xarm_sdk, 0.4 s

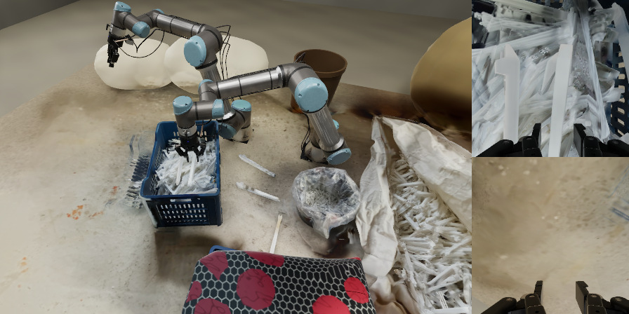R 122 -984 392, 31 -38 -87, 65 76 -10, 42. L 462 -311 199, 0 1 -100, -42 91 1, 42. Camera 1148 168 1066, -64 -25 -72, -36 93 0
right.set_servo_cartesian([122.2, -984.5, 392.0, -173.3, 28.6, 142.8])
right.set_gripper_position(410)
left.set_servo_cartesian([462.1, -311.1, 198.5, 179.4, 0.0, -155.2])
left.set_gripper_position(406)

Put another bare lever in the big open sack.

right.set_gripper_position(405)
left.set_servo_cartesian([463.2, -312.0, 234.6, 179.8, 0.0, -155.3])
left.set_gripper_position(409)
